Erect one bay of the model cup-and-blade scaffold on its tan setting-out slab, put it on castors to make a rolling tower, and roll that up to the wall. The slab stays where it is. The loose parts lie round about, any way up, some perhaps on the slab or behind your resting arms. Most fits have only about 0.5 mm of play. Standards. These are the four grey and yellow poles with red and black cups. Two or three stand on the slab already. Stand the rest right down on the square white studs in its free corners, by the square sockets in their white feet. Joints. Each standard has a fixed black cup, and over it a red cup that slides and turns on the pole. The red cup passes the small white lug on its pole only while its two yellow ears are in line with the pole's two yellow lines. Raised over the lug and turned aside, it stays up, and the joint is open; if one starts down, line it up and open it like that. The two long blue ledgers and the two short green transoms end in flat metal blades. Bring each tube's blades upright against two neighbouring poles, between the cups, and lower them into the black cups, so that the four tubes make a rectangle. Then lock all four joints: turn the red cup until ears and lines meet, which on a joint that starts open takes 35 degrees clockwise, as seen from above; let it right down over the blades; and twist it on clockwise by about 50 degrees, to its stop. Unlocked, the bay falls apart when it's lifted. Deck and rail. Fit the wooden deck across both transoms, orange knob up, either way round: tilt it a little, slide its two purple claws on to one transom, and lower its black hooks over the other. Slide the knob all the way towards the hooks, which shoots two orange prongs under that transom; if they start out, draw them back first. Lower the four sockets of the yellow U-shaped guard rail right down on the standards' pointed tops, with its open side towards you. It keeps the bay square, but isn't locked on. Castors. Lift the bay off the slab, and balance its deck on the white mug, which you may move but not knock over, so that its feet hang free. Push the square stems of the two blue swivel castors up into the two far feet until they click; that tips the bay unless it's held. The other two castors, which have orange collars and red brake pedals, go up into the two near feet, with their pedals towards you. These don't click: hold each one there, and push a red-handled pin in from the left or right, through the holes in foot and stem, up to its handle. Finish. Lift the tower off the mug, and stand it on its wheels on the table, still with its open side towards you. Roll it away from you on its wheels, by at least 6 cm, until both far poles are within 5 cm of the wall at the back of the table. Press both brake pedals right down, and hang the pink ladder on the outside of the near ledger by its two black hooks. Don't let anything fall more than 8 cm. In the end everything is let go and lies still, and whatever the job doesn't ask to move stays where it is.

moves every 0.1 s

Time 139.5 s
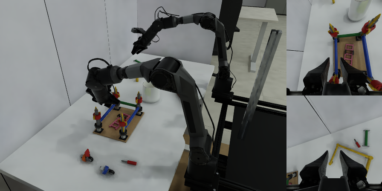C533 R487624554441579519557524578033 L461637439500585552591521465031

R515501529504504493500
R517501529503504493500
R519500531503504492500
R522500536504505491500
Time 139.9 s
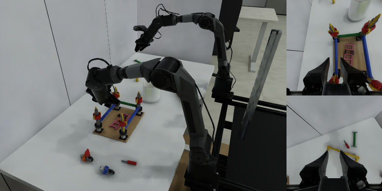C533 R493624567449582526564516575033 L461637439500585552591521465031

R518500527503504492500
R519502527503504492500
R521503529503505492500
R525503535503506491500
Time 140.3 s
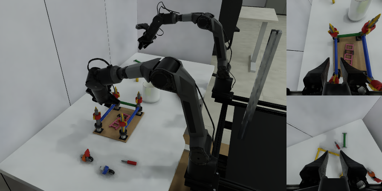C533 R497624576456584531569509572033 L461637439500585552591521465031

R520503526502505493500
R513515521501503494500
R507527518501502495500
R505534518501502495500
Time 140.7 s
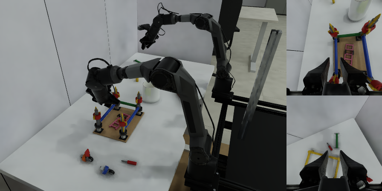C533 R502629585464586535573503568033 L461637439500585552591521465031

R504527513501501497500
R502524508
R499522504
R498521503
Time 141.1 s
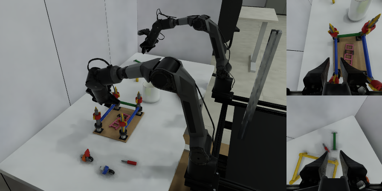C533 R503636588465586536573501568033 L461637439500585552591521465031

R498520502
R499517502
R500514501
R501512501
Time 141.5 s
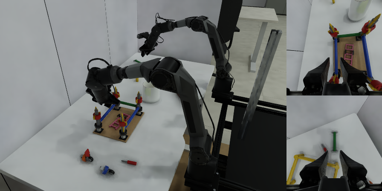C533 R502642589465586536573501568033 L461637439500585552591521465031

R501511500
R501511500
R501511500
R501509500
